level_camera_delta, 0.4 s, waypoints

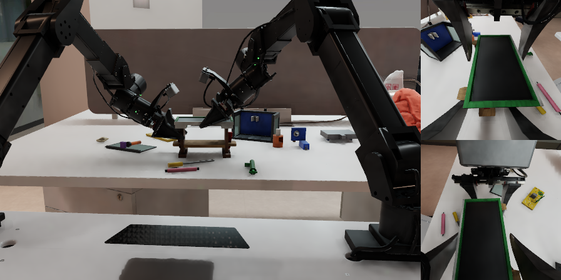R -11 171 935, -75 66 8, 11 0 99, 87. L -77 208 951, 87 50 -3, -4 1 -100, 56. Camera 264, 0 23 97, 100 0 0

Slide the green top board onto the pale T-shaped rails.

R498500514500500500499 L500500500500500500459
